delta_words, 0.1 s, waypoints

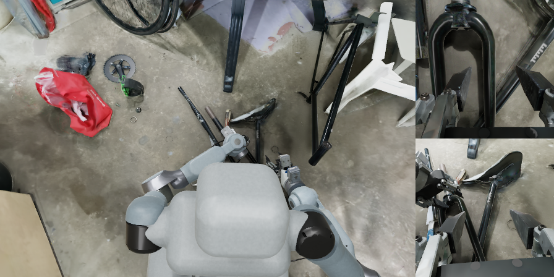R 297 1280 344, -19 64 74, 97 0 25, 59. L 174 1427 442, 21 93 30, 78 -34 53, 56. Camera 1531, 0 95 31, 100 0 0

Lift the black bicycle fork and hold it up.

R right 0 close 2 L right 7 down 33 away 8 cw 1 tipleft 1 close 1
